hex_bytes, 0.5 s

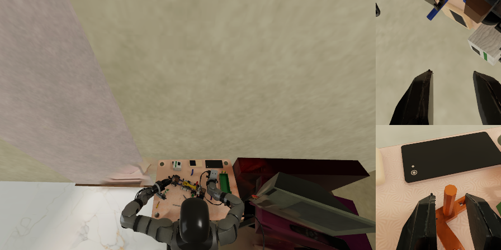R 213 1099 443, 18 50 85, 98 1 -21, 25. L -105 1020 356, 72 33 61, -63 66 40, 33. Camera 1145, 2 77 64, 100 -2 0

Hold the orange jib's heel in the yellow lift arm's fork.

8007F480D800800800FFF7FF70A8CD82592F4BE7E5
